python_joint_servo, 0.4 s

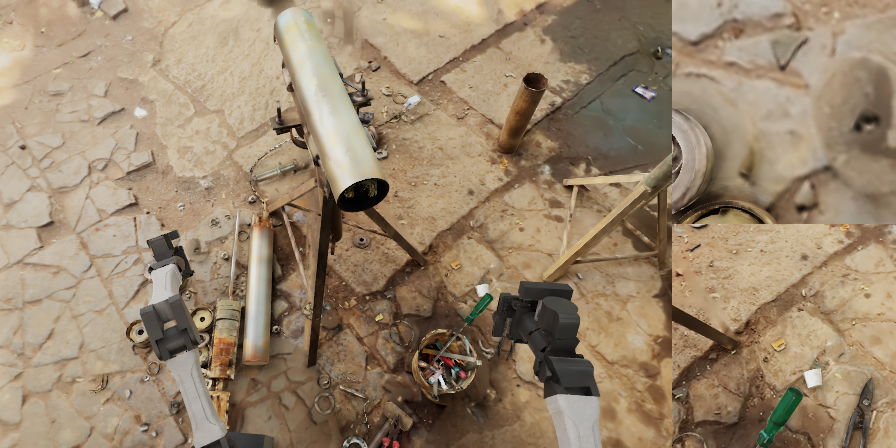R joints 0 72 71 -41 -1 0, 334 -304 415, 74 3 -68, 2 -100 -2, 73. L joints 28 164 126 -21 0 0, 515 586 34, 44 23 -87, 46 -89 0, 20. Camera 39 75 1387, 46 3 -89, 7 -100 1
right.servo_j([0.007, 1.254, 1.236, -0.723, -0.016, 0.008])
right.gripper.move(0.073)
left.servo_j([0.491, 2.871, 2.191, -0.375, 0.007, 0.008])
left.gripper.move(0.020)

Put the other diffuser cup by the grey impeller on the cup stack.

left.servo_j([0.499, 2.890, 2.191, -0.344, 0.014, 0.002])
left.gripper.move(0.019)
